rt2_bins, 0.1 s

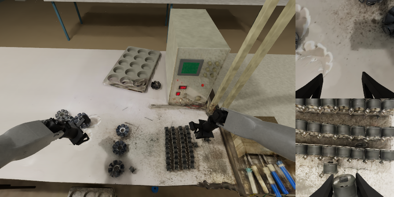R 550 -232 64, -1 35 -94, 100 5 0, 31. L 518 411 106, 28 -25 -93, -67 -74 0, 55. Base. Camera 155 59 861, 65 0 -76, 1 -100 0

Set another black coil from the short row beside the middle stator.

0 129 133 128 126 127 122 255 128 128 128 128 128 128 98 128 128 128
